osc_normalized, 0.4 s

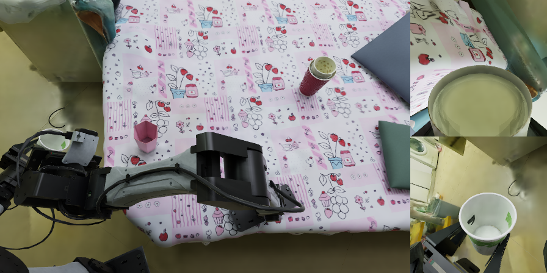R 305 222 607, 86 28 -43, -14 -67 -73, 97. L 362 275 537, 70 -56 -45, 71 52 47, 59. Camera 5 19 1161, 35 -23 -91, -39 -92 8

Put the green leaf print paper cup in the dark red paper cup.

[0.022, 0.004, -0.012, -0.001, 0.001, 0.004, -0.98, -0.001, -0.002, -0.001, -0.008, 0.005, 0.001, -0.19]
